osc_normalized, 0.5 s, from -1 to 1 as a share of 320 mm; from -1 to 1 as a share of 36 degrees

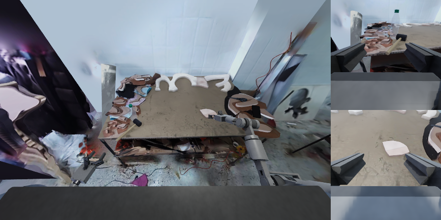R 741 -447 225, 74 0 -67, 2 -100 3, 74. L 439 504 141, 96 -16 -22, -17 -99 0, 74. Base. Camera 106 2 969, 69 -1 -73, 0 -100 0

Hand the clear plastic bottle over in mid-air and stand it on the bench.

[0.000, 0.000, 0.000, 0.000, 0.000, 0.000, -1.00, 0.000, 0.000, 0.000, 0.000, 0.000, 0.000, -1.00, 0.076, -0.016, -0.015]
